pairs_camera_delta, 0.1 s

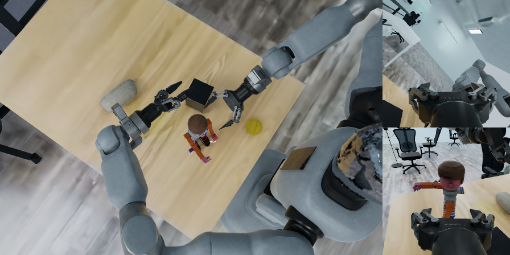R 75 -31 1177, -70 59 39, -57 -80 19, 92. L -13 -139 1052, 77 -63 12, 38 29 -88, 101. Camera 1356, -1 -22 -97

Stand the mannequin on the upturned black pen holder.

R: position x=-19 y=+17 z=+10 rotation rx=-0.1 ry=+0.4 rz=-0.6 grip=-38 | L: rotation rx=-0.1 ry=+0.1 rz=+0.0
